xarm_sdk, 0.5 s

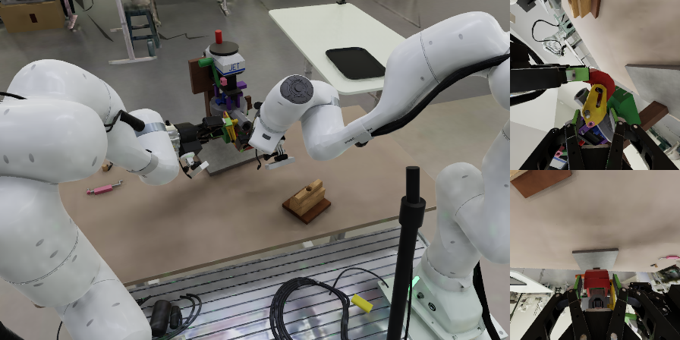R 436 -1 168, 56 14 -82, -21 98 2, 67. L 494 65 205, 35 -92 -19, 48 35 -81, 63. Camera -397 231 834, 72 -21 -66, -28 -96 0
right.set_servo_cartesian([435.8, -1.2, 167.6, 178.5, 34.9, -168.5])
right.set_gripper_position(651)
left.set_servo_cartesian([494.3, 64.8, 205.3, -103.2, 33.9, -166.6])
left.set_gripper_position(611)

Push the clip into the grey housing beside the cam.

right.set_servo_cartesian([413.5, -25.4, 200.7, 176.1, 33.5, -177.4])
right.set_gripper_position(652)
left.set_servo_cartesian([495.7, 126.3, 202.1, -110.9, 44.4, -173.4])
left.set_gripper_position(613)
